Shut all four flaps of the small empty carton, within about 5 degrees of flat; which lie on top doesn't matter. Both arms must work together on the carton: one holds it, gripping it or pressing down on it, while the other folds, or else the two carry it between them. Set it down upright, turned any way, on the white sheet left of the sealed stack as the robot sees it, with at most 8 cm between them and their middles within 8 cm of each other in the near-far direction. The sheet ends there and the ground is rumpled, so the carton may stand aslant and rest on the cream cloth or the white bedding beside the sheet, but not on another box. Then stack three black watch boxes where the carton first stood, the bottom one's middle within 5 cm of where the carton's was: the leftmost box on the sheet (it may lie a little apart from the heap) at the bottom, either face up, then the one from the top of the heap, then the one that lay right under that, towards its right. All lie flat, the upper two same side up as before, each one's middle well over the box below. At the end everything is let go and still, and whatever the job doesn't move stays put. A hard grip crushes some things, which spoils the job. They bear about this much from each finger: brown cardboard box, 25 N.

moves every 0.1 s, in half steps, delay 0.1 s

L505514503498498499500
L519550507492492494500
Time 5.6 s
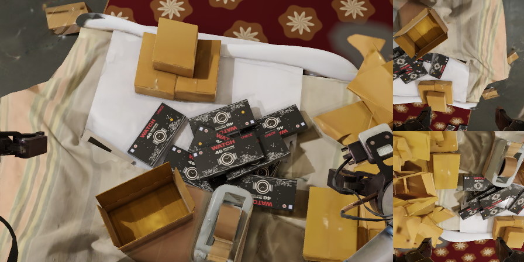C568 R570685308504588547401498512087 L425681325509586549401503513087

L539604511483484486500
L558668512472474481500
L572728504462464476500
L560694499467470481500
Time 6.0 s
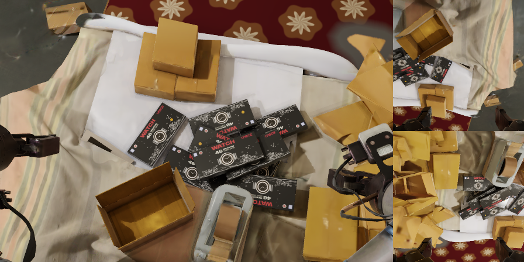C568 R570685308504588547401498512087 L430695326511590543401509505087

L561726482460462478500
L557748460456456478500
L545702462464464484500
L541720440460458485500
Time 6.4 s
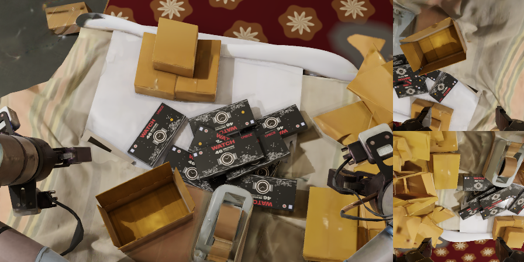C568 R570685308504588547401498512087 L437719325513594531402517490087

L531722422458456485500
L525724407457454488500
L515702404459456489500
L509658416467464493500
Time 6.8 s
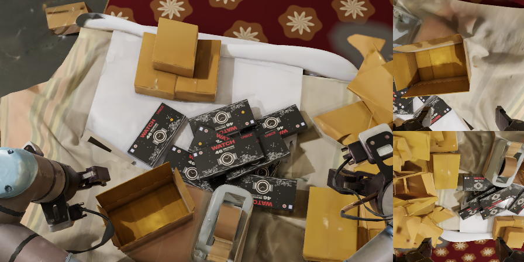C568 R570685308504588547401498512087 L441749315515598516408520466087

L503604441478476496500
L502560464487486498500
L501530481494494500500
L502514491
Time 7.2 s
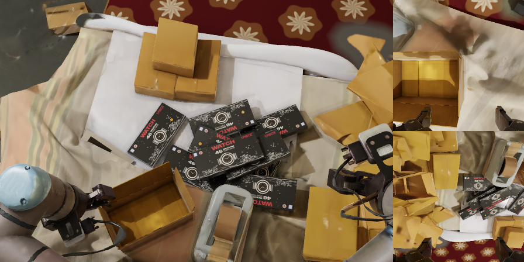C568 R570685308504588547401498512087 L442761308516598508412518456087

L501506496
hold
hold
R497504505498498501500
